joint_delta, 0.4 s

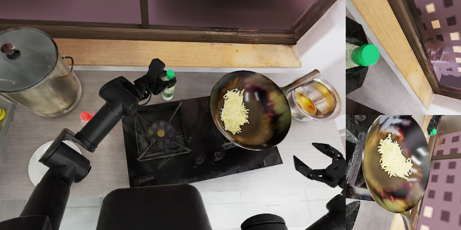R joints 18 -20 -67 -110 6 28 95, 271 -552 345, 74 38 -56, 47 -88 1, 95. L joints -45 10 -47 -70 31 38 -5, 641 -80 230, 61 -56 -56, -68 -73 0, 34. Camera 142 -9 1076, 33 -8 -94, -3 -100 8

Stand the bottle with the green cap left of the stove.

L517572555347579597585486
